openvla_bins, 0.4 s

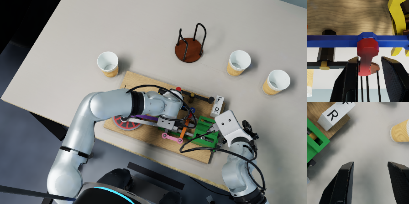R 245 68 821, 21 -41 89, 78 -48 -41, 34. L 68 -18 919, 14 -16 98, -95 -31 8, 24. Camera 944, 0 -33 -94

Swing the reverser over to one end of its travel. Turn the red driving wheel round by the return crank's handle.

100 106 158 152 60 169 106 108 126 91 89 139 83 79
